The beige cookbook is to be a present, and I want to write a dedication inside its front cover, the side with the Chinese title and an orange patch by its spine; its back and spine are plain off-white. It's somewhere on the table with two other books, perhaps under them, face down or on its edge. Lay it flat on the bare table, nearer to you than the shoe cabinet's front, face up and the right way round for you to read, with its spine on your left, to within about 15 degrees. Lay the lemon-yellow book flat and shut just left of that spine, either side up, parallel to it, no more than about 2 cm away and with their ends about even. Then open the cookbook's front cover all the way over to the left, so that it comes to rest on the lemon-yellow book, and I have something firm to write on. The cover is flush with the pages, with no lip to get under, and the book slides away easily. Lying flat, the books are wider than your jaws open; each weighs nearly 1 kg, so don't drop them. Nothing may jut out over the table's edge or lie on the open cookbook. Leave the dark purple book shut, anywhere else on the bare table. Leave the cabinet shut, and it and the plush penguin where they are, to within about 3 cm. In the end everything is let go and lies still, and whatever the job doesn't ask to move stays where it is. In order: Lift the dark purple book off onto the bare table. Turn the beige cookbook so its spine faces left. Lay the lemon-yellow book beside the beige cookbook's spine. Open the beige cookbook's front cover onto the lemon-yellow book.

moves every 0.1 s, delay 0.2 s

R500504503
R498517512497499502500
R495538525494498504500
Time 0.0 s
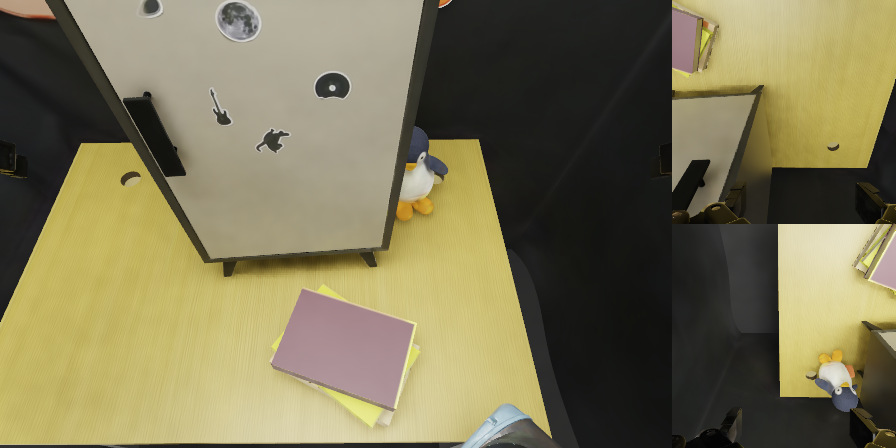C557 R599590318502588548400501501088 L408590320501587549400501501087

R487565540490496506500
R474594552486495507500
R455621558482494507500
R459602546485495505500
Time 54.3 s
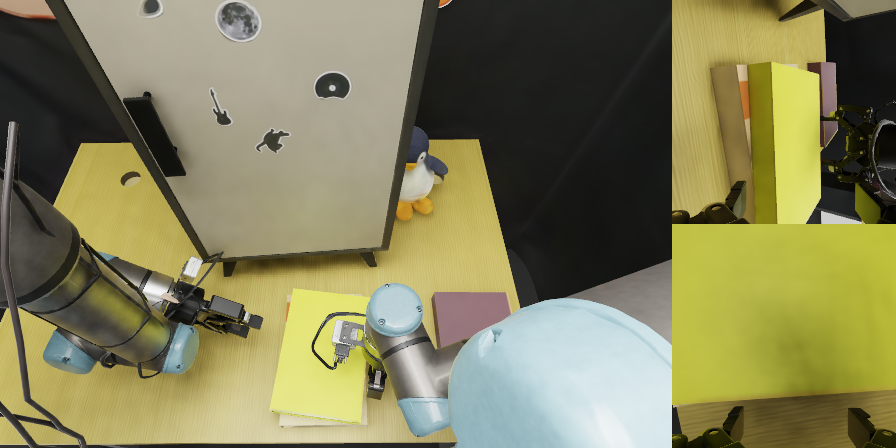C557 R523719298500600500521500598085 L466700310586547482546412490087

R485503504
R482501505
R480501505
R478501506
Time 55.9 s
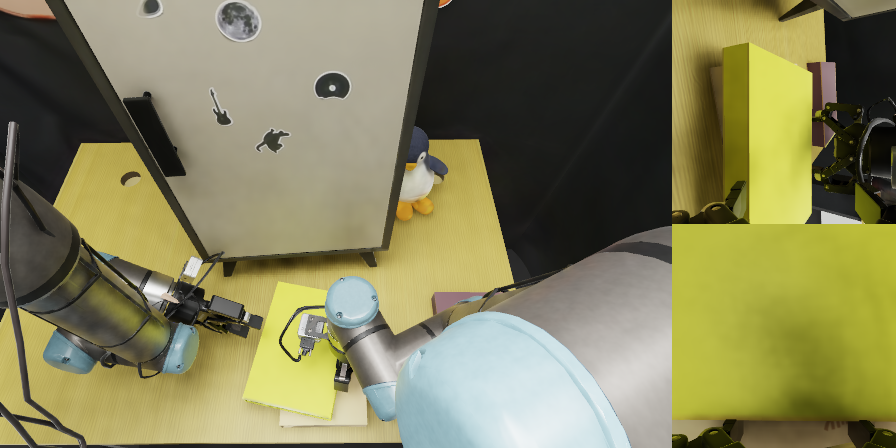C557 R509720302500600500521500598086 L466700310586547481546412490087

R517494502
R516496502500498499500
R515497502499496499500
R515499502499495498500
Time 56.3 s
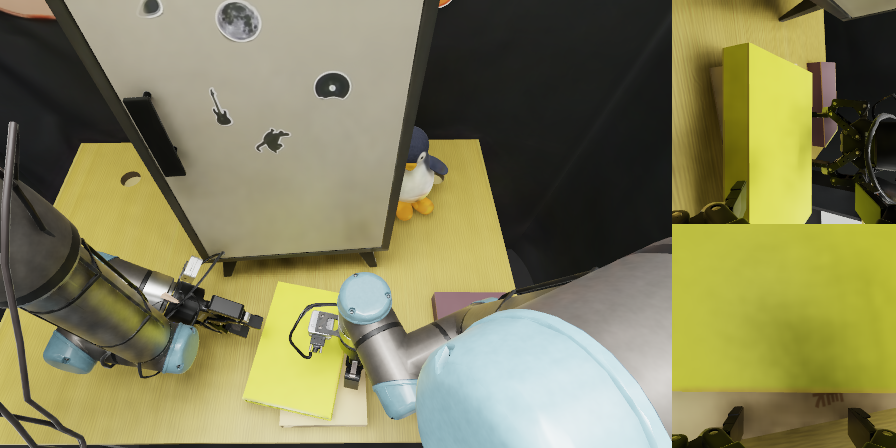C557 R513719302500600500521500598086 L466700310586547481546412490087

R515499502499494498500
R514500502500494498500
R513500502500495498500
R511500502500496498500
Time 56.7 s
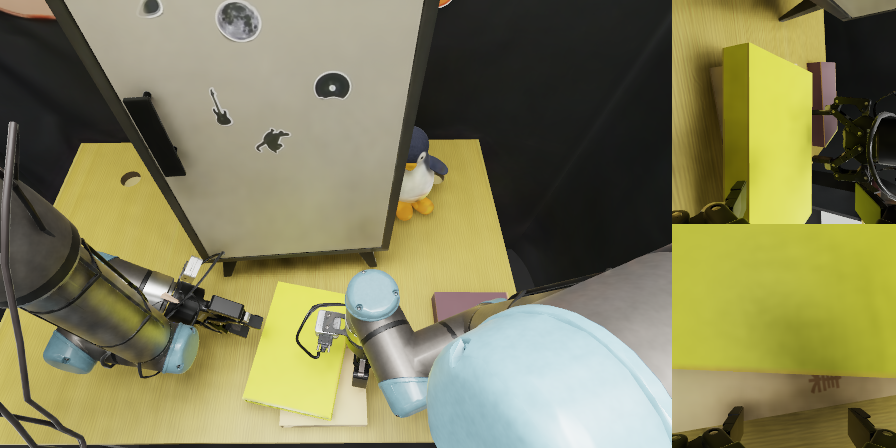C557 R517718303501600500517500599086 L466700310586547481546412490087

R509500502500496498500
R508501502500496498500
R508501501500495498500
R508501501500495499500
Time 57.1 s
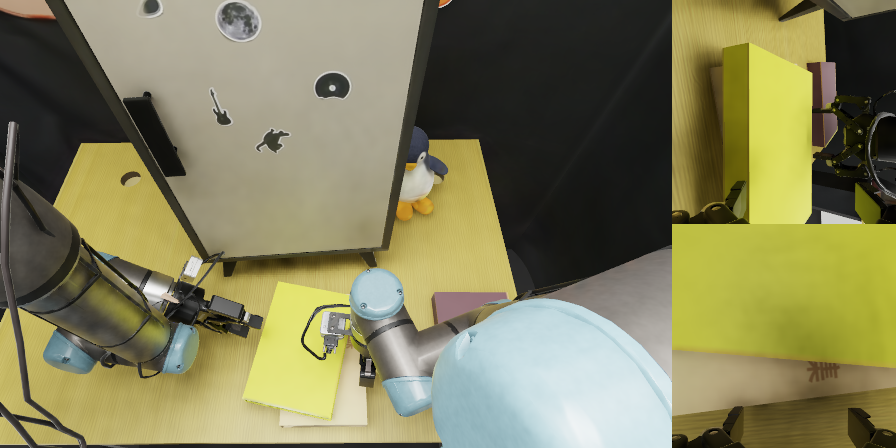C557 R519718303503600500513500599086 L466700310586547481546412490087

R507502501500496499500
R507502501500496499500
R506502501500496499500
R506502501500497498500
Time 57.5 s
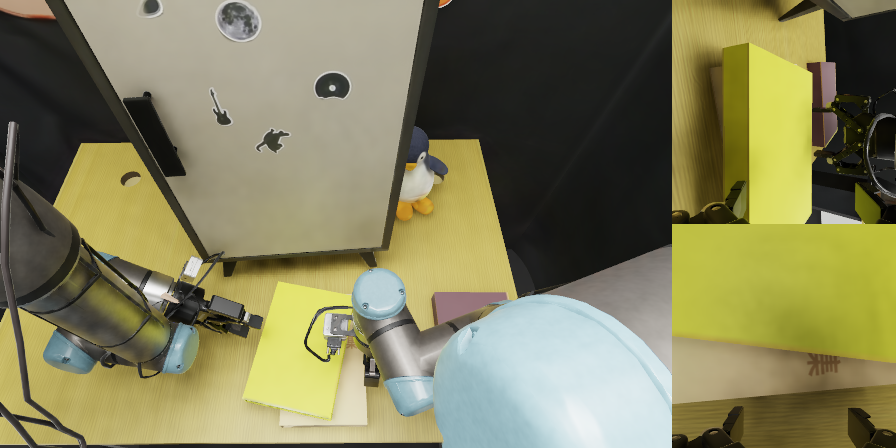C557 R521719303504600500509500600086 L466700310586547481546412490087

R505502501500497498500
R505502501500497498500
R505502501500497499500
R505501501500497499500
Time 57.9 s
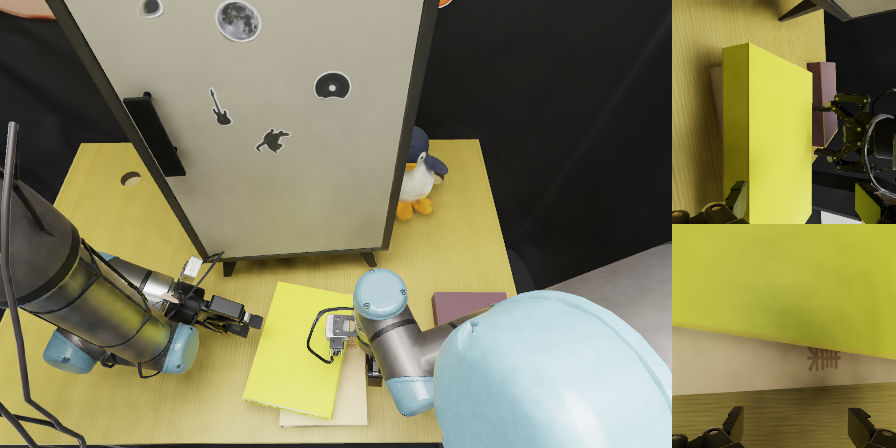C557 R522719304505600500507500600086 L466700310586547481546412490087

R505501501500497499500
R505502500500497499500
R505502500500497499500
R505502500499497499500
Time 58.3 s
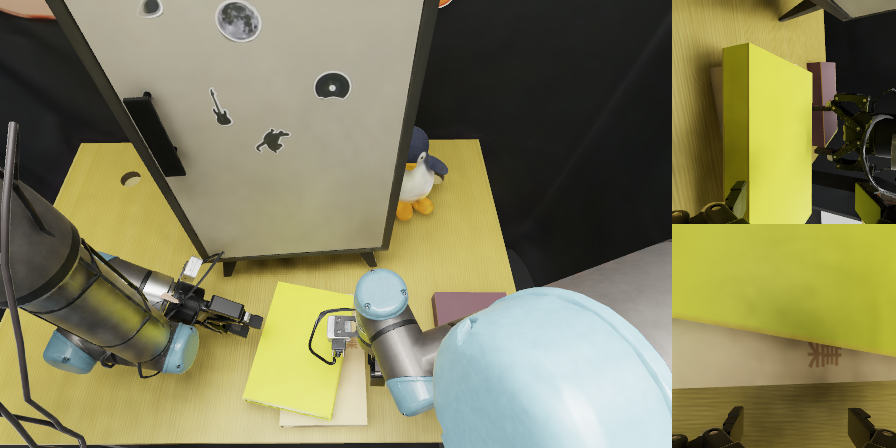C557 R523719304506600500504500600086 L466700310586547481546412490087

R504502500
R503501501
R503501500
R502501501
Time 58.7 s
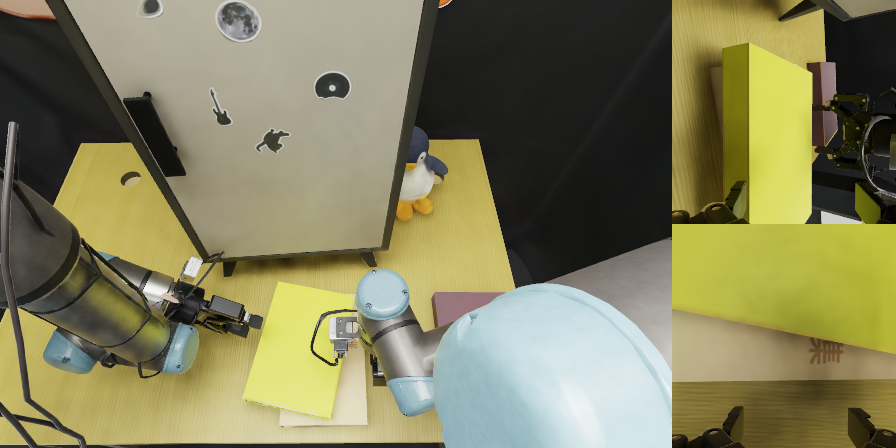C557 R524719304506600500502500600086 L466700310586547481546412490087

hold
hold
hold
hold
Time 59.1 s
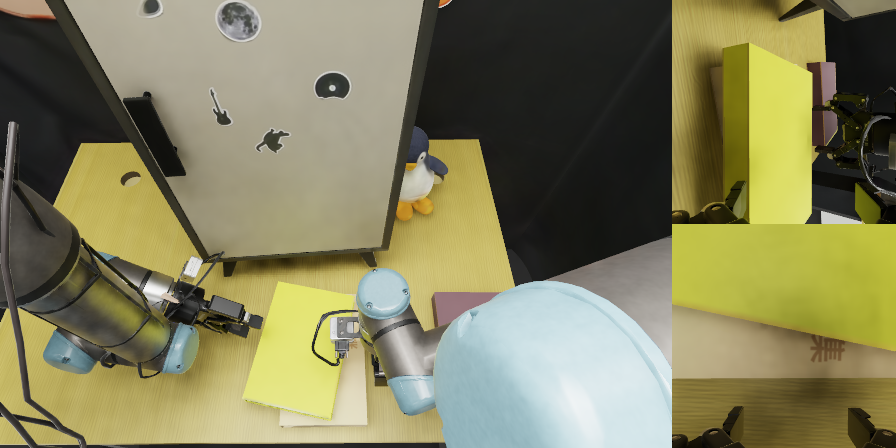C557 R525720304507600499501500600086 L466700310586547481546412490087

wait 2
L501506501
L502512501
L503517501
L503521501
L503523501
L503524501
L504525501
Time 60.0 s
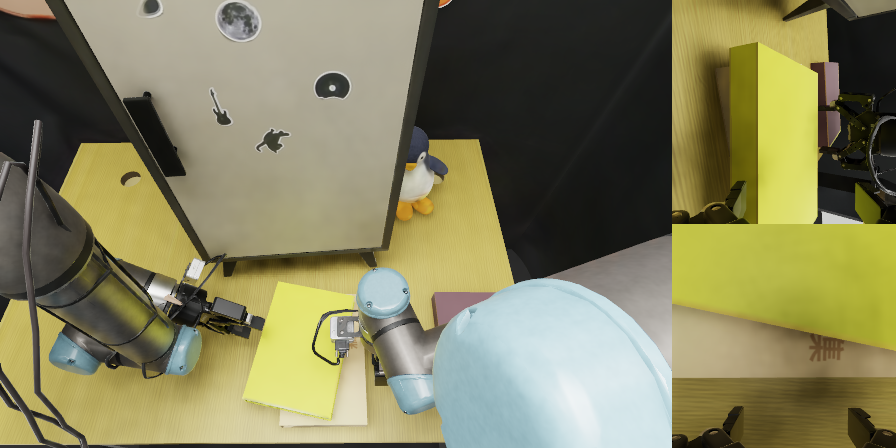C557 R525720304507600499501500600086 L466704310586547482546412490087

L504525501
L504525500
L504525500
L504525500
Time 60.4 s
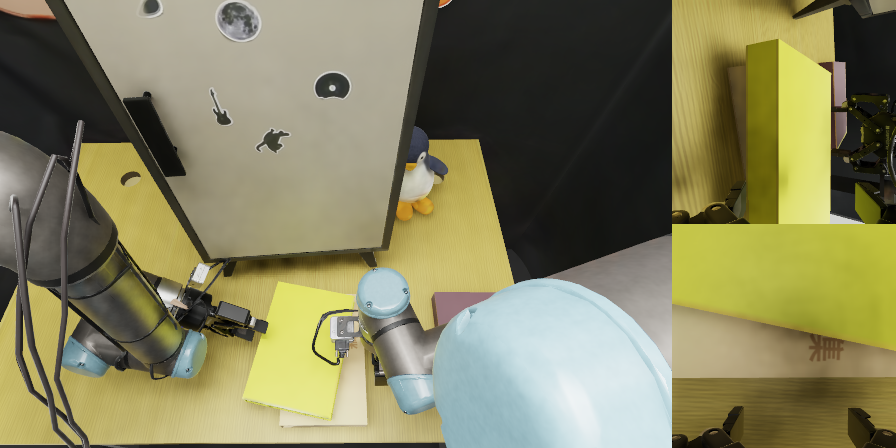C557 R525720304507600500501500600086 L467709311586547482546412490087

L504521500
L506517500
L507513499
L510509498
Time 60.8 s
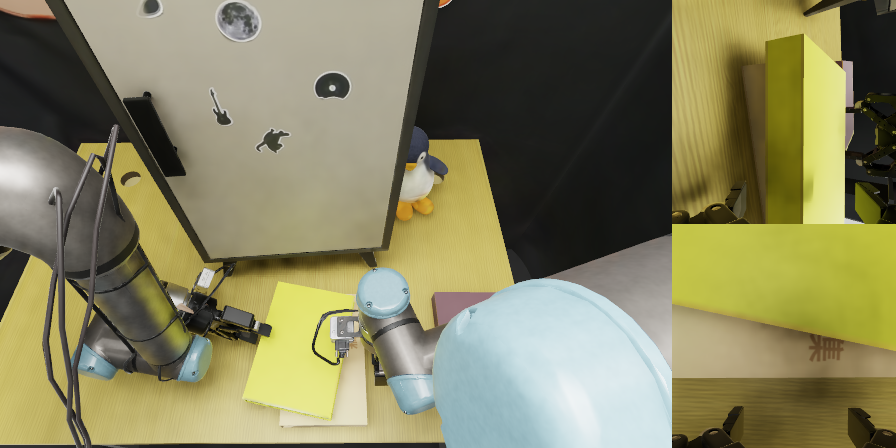C557 R525720304507600500501500600086 L468715311586547482546412490087

L513506497
L515503496
L516502496
L516501496
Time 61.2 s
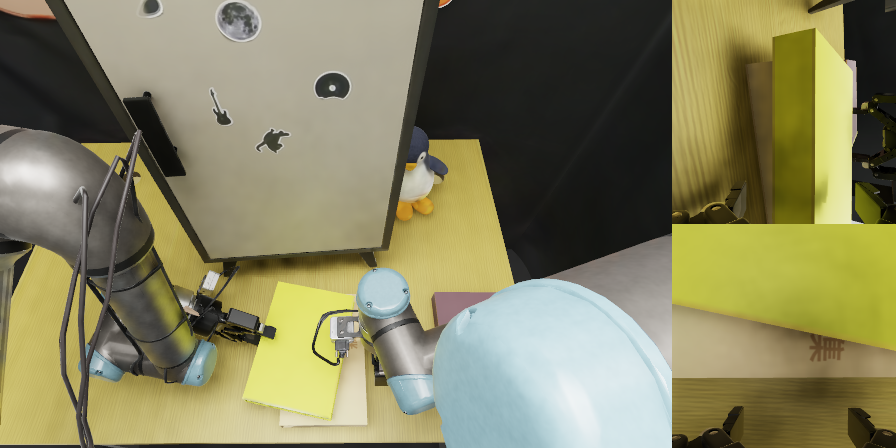C557 R525720304507600499501500600086 L470717311586547482546412489087

L516501496
L516501495
L516501495
L513497496
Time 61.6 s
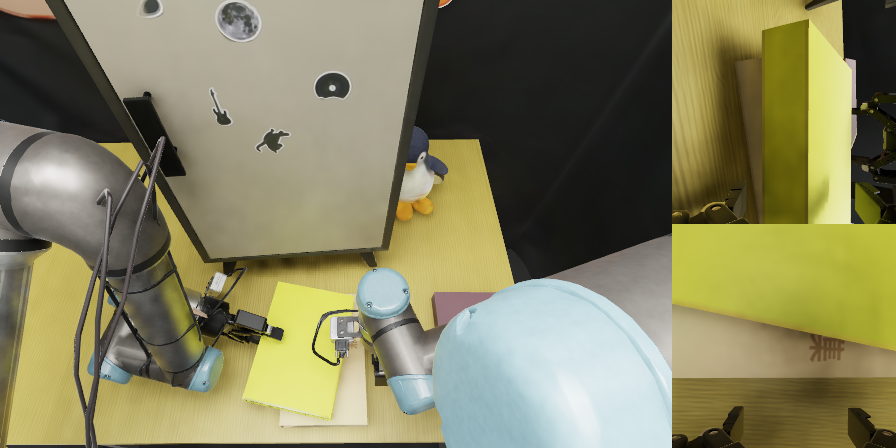C557 R525720304507600499501500600086 L474718310586547482546412489087

L511493496
L508488497
L506483498
L504479499
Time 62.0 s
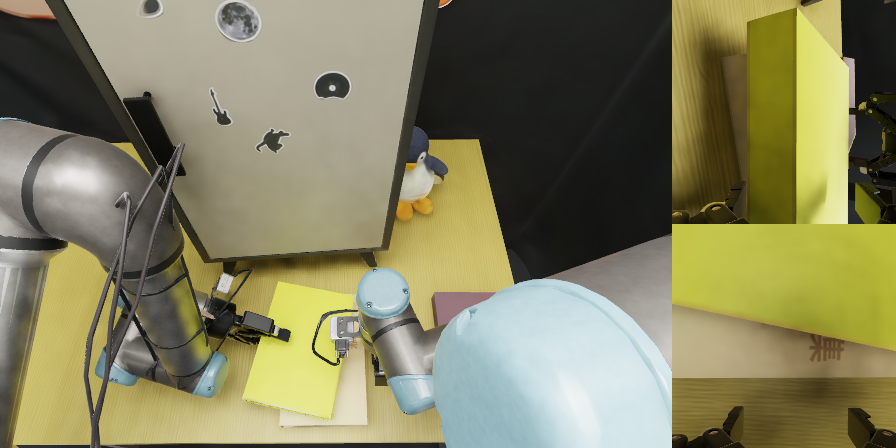C557 R525720304507600499501500600086 L477717309586547482546412490087

L503476499
L503475499
L503475499
L503477499
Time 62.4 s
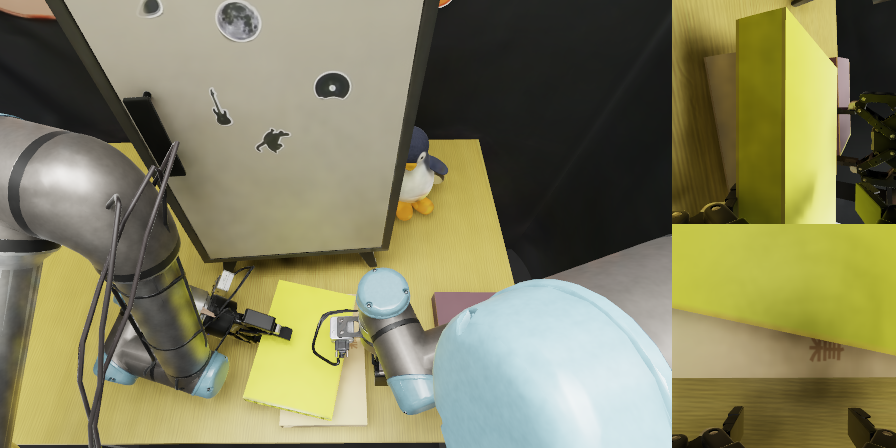C557 R525720304507600500501500600086 L478713309586547482546412490087

L503477499
L504477499
L504477499
L503483499499500500460
